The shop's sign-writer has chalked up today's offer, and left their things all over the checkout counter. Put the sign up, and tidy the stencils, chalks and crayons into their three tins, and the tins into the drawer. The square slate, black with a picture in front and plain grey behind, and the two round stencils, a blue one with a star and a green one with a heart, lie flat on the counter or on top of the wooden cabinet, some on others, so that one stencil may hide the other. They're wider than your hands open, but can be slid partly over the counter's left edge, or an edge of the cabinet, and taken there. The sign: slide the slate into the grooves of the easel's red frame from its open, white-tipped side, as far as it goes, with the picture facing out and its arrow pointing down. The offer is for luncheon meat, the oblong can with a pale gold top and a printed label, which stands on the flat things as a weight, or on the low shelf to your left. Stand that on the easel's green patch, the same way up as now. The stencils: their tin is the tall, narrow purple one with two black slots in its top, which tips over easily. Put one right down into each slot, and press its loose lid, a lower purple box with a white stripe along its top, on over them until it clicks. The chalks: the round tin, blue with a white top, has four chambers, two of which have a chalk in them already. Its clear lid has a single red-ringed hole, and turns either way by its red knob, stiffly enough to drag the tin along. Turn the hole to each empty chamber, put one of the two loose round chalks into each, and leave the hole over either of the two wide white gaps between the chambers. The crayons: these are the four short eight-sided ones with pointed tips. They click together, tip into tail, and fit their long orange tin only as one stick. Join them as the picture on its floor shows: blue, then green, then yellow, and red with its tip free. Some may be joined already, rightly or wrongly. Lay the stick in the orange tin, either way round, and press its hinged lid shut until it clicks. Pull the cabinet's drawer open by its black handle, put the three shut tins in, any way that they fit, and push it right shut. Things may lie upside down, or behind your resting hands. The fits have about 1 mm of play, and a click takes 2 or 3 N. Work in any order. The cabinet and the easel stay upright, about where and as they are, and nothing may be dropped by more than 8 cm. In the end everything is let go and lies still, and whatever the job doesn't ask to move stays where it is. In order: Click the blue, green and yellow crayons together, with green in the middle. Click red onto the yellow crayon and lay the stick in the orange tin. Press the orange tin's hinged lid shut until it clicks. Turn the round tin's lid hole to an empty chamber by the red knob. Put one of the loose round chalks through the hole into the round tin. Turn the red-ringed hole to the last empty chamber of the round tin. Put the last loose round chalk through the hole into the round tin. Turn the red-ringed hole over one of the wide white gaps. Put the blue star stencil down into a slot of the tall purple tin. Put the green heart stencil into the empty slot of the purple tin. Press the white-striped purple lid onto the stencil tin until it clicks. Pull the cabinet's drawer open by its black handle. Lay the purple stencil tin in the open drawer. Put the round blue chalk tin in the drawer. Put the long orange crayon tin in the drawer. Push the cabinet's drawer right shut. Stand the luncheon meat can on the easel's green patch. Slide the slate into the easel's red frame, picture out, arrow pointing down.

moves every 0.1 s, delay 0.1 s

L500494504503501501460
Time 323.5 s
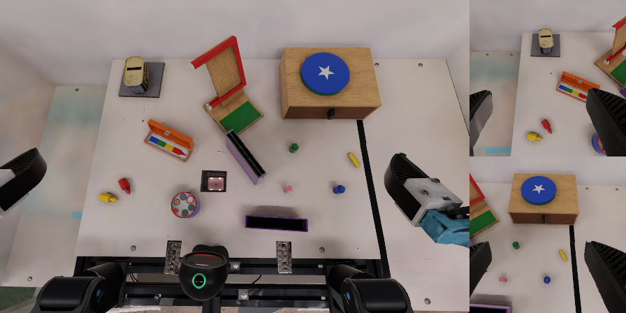C573 R566563271497564577600498505094 L424562271499565576600499502095

L499487507507501502460
L504495506505506505460
L510505504502512509479
L502530501494516520491
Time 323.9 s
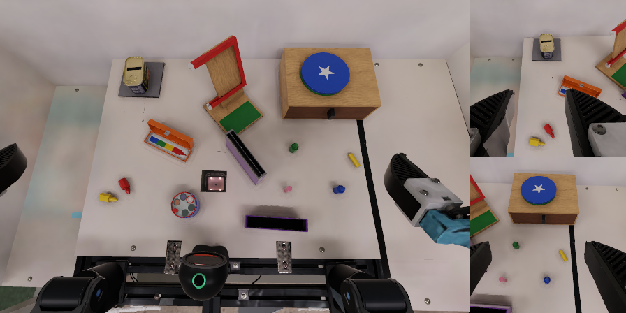C573 R566563271497564577600498505094 L425562273500563578600503497042

L492547500489518529500
L486557499486522535500
L488559499485526536500
L492559499483530535500
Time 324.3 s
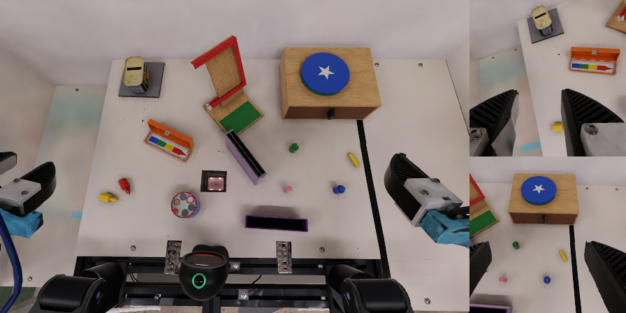C573 R566563271497564577600498505094 L423577271496573569593529475042

L494559500481532534500
L495559499479533532500
L495557498478533530500
L495556496477534528500
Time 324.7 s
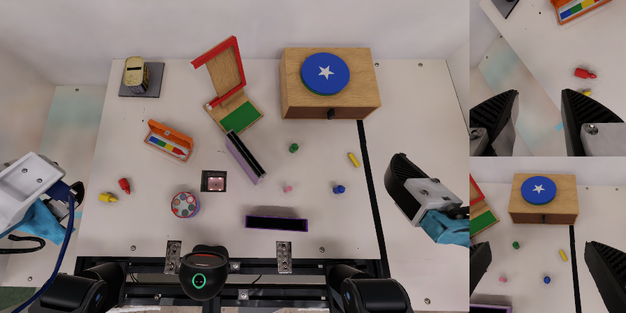C573 R566563271497564577600498505094 L422597270489585552563547437042

L495554495476534527500
L495552494474534525500
L494550493473534524500
L494544492474532520500
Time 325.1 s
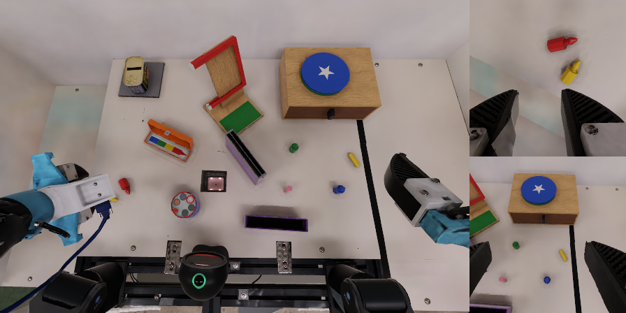C573 R566563271497564577600498505094 L420616267480593531521535409042

L494539491476529518500
L495531493479524514500
L495525494482520511500
L497515497489512507500
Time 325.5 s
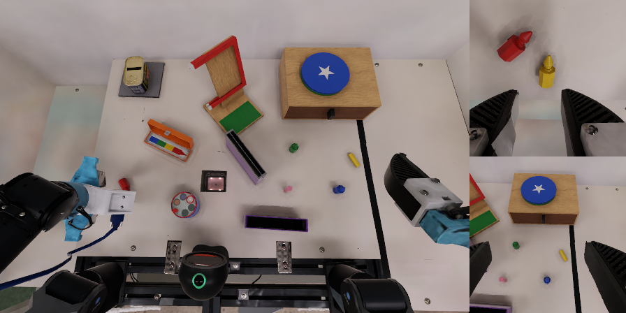C573 R566563271497564577600498505094 L418629264469595511486507401042

L498507498495507504500
L499503499498503502500
L499502499
hold
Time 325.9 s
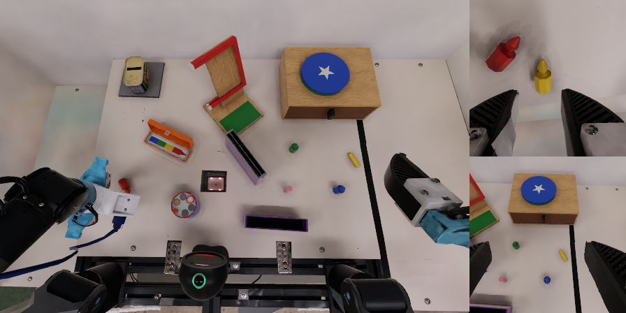C573 R566563271497564577600498505094 L418631264468594509481503402042

hold
hold
hold
hold
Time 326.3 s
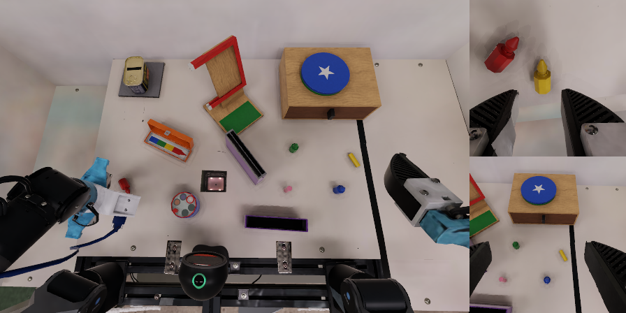C573 R566563271497564577600498505094 L418631264467594509480502402042

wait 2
L498505500
L497511500
L495515500500501501500
L495516501
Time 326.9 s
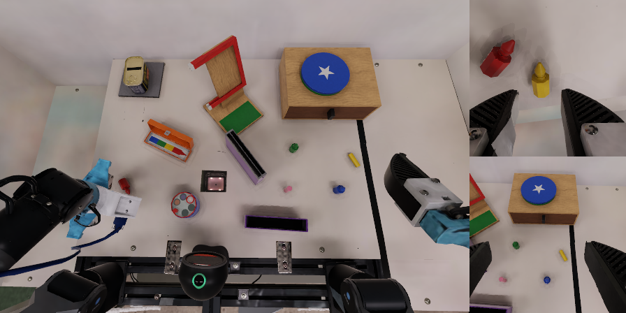C573 R566563271497564577600498505094 L418634263467594509477501403042

L494516502
L494516502
L496511502
L498505502
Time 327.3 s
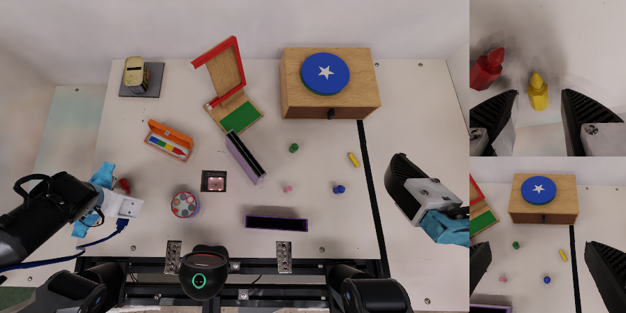C573 R566563271497564577600498505094 L416639263466594509476500403041

L499501502
hold
hold
hold
L499500500500499500468
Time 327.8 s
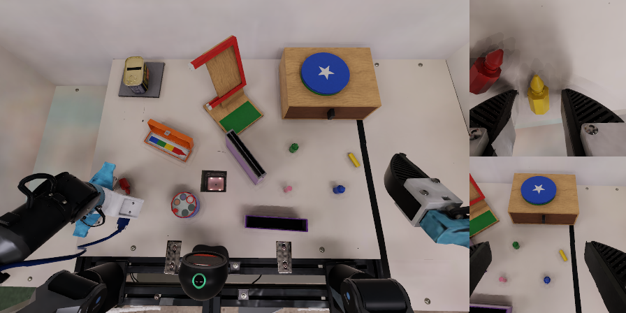C573 R566563271497564577600498505094 L416640263466594509477501403041

L499500500500499500468
L500500500500500500481
L500499501500500500491
L500499501500500500491
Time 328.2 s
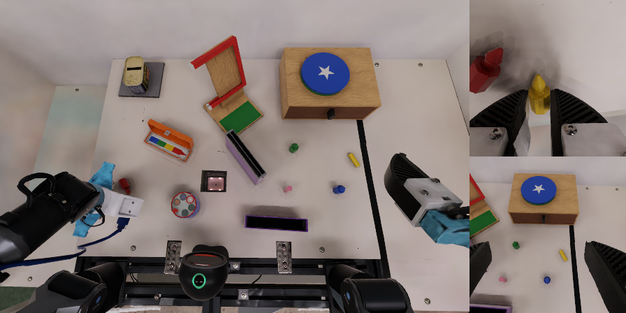C573 R566563271497564577600498505094 L416640263466594509477501403020

L500499500500500500491
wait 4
L500489500
L500479500
L500482500
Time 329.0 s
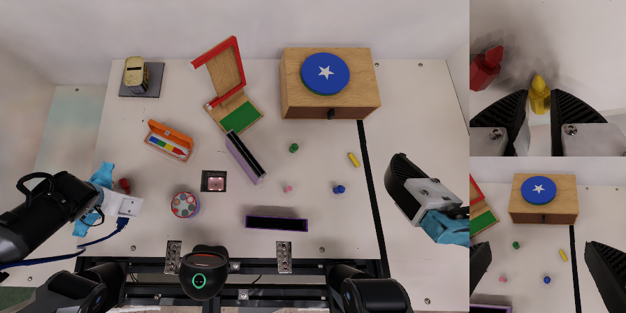C573 R566563271497564577600498505094 L415637264465593509477500403020

L501489499
L502496498
L502497498
L502498499
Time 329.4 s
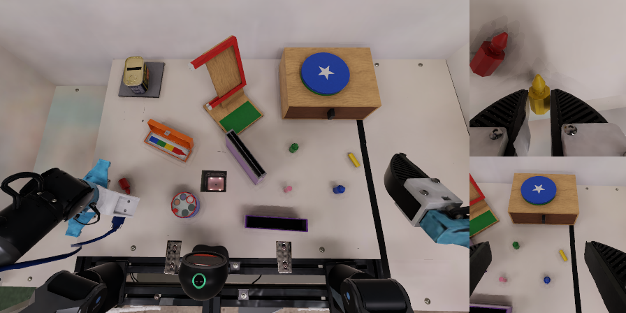C573 R566563271497564577600498505094 L415635264465593508477500403020

L502498499
L502498500
hold
hold
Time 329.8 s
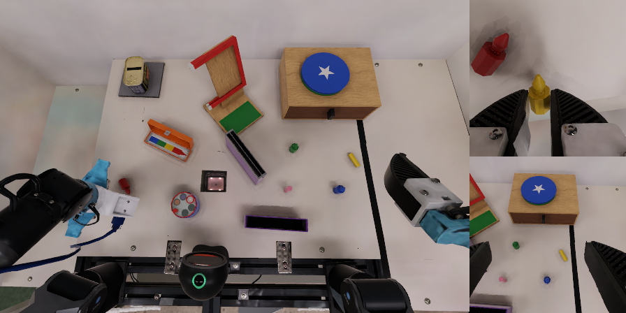C573 R566563271497564577600498505094 L415635264466594509477501403020

hold
hold
R500494504504500501460
R499489508507501501460
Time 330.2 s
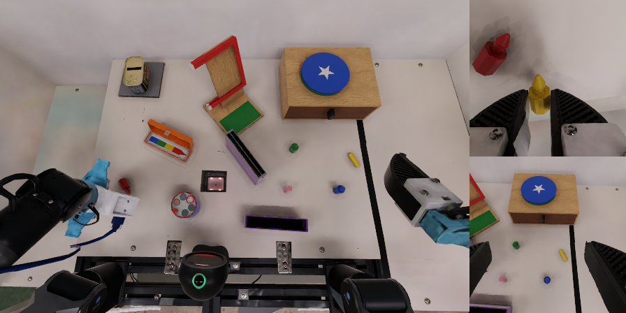C573 R566563271498564577600498505087 L416635264466594509477501403020

R494503513504499501470
R490520515498497500489
R486544520491496498500
R482559524486495497500
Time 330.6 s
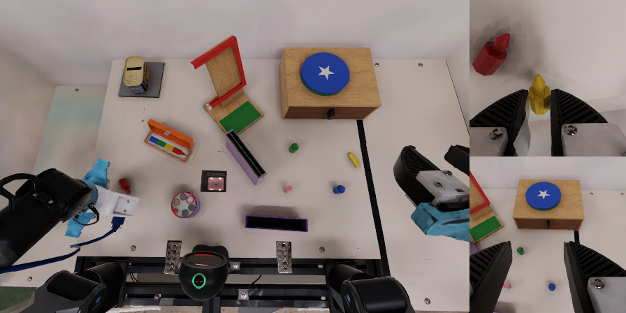C573 R563567275494563577600500507051 L416635264466594509477501403020

R479568528484493496500
R478570528484493496500
R477570529484492496500
R475570528484492497500
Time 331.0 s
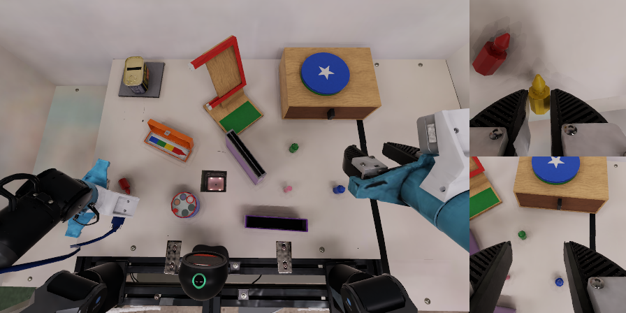C573 R557587282492576565599499513051 L416635264466594509477501403020

R474570528484492498500
R474570527484491498500
R475564524486491498500
R477559522487492498500
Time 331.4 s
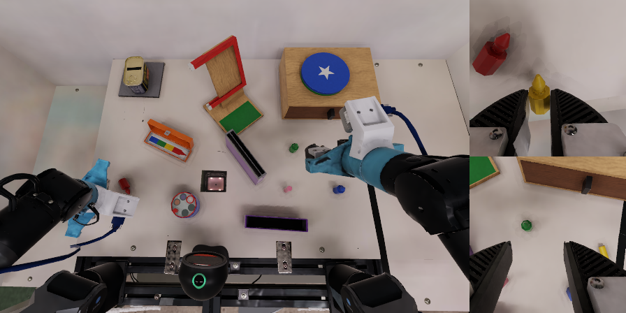C573 R548613292490589545597499523051 L416635264466594509477501403020

R481549518489493499500
R484540516491494499500
R489521512496496500500
R493509508
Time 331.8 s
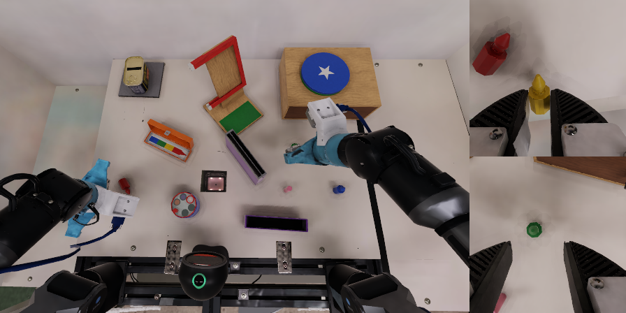C573 R544628296490594533596500528051 L416635264466594509477501403020

R496501504
R497499504
R497500503
R497500503
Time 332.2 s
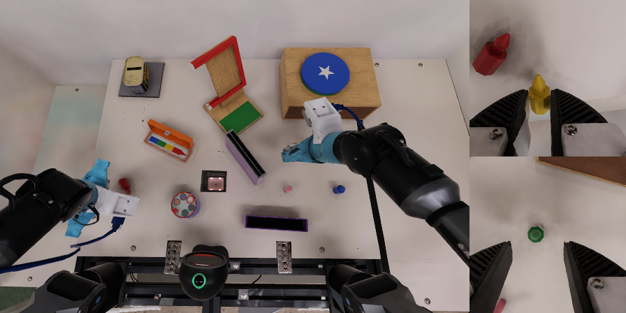C573 R543628296489594533596500529051 L416635264466594509477501403020

R497500502
R498500501
hold
hold
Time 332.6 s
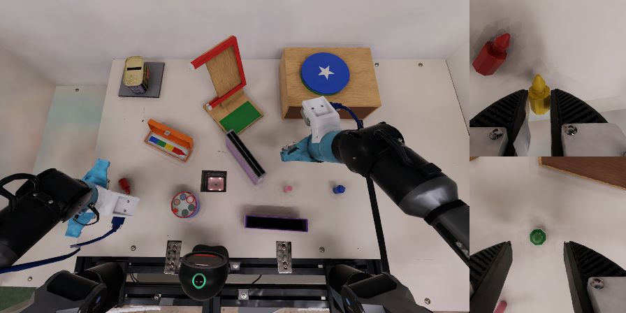C573 R542628297489593534596501530051 L416635264466594509477501403020

hold
R499508502
R498516504
R497522505
R498526503
R499528501
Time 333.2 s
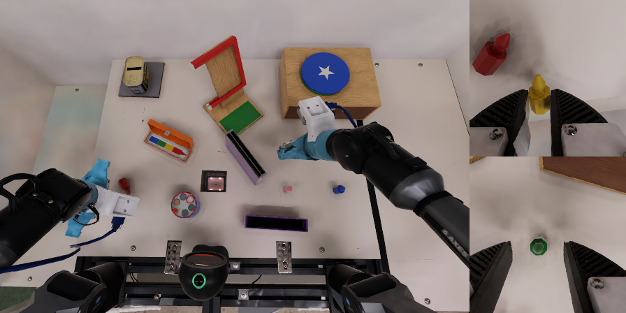C573 R541633300488593535595501530051 L416635264466594509477501403020

R499528501
R500520500
R501511498
R501505496
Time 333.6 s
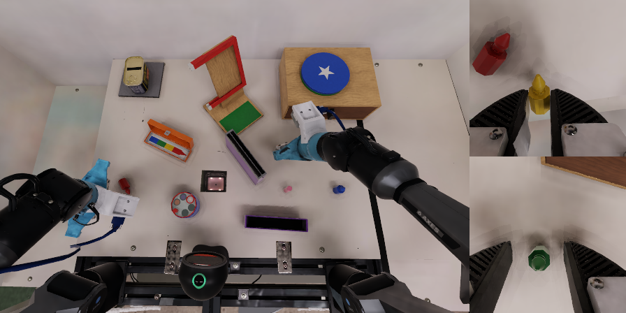C573 R540639301488593535595501530051 L416635264466594509477501403020

R502504495
R502504495
R502504495
R502503496
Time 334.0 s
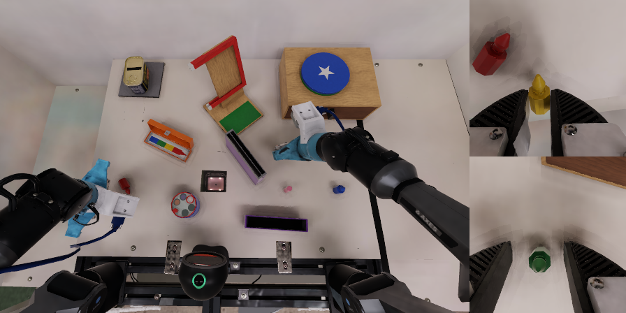C573 R540639301488593534595501530051 L416635264466594509477501403020

R502502497
R501501498
hold
hold
